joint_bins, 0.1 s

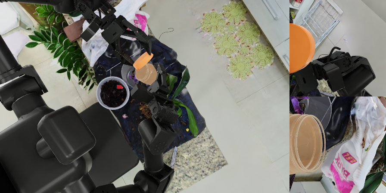R joints -36 -18 34 -128 25 40 77, 432 87 163, 23 79 -57, 83 15 54, 78. L joints 9 120 17 -118 64 -27 -36, 409 76 362, 20 -90 -39, -72 14 -68, 74. Camera 271 -133 1198, 8 13 -99, 83 -55 0

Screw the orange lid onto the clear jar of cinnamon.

128 128 128 128 128 128 128 149 121 128 119 124 133 135 130 148
